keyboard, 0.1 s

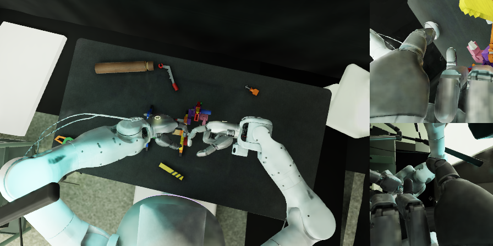R 32 961 -46, -74 -7 -67, 61 -50 -61, 37, tips -52 -73 200, -48 -118 200, -27 -79 96, -7 -82 91, 12 -87 82. L -15 1072 -19, 48 73 -48, 38 32 87, 31, tips -52 74 195, -50 115 195, -26 78 96, -7 82 92, 11 86 82. Camera 1287, 0 100 4, 100 0 0

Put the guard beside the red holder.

R> a3 r1 s3 i1 e1 j1 z3 L> a1 f1 s5 i1 e1 z3
